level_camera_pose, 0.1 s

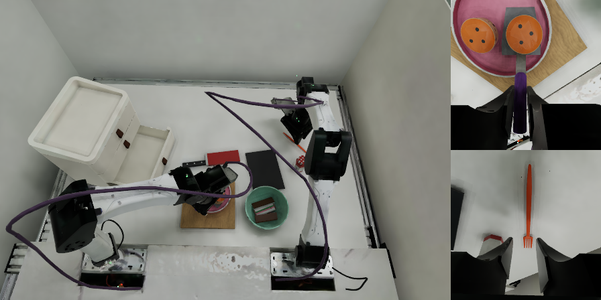R 306 898 535, -1 100 3, 78 -1 63, 31. L -53 866 255, 21 95 23, 72 0 -70, 16. Camera 963, 2 88 47, 100 -2 0
R577725384499600503578499563031 L487716314521595523572500430016

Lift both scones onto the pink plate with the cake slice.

R577725384499600503578499563032 L483716312511598513571501430000
